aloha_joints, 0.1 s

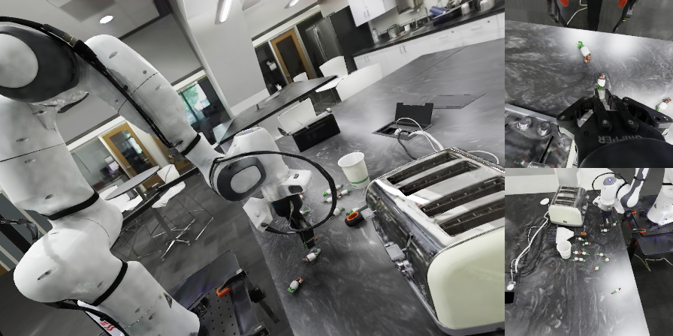R joints -7 13 8 -152 -8 164 8, 415 13 66, -2 -2 -100, 1 100 -2, 21. Camera 309 -533 512, 13 94 -31, 84 -27 -47
[-0.122, 0.232, 0.134, -2.651, -0.144, 2.868, 0.134, 0.23]

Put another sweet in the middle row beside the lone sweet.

[-0.205, 0.213, 0.135, -2.720, -0.108, 2.940, 0.037, 0.00]
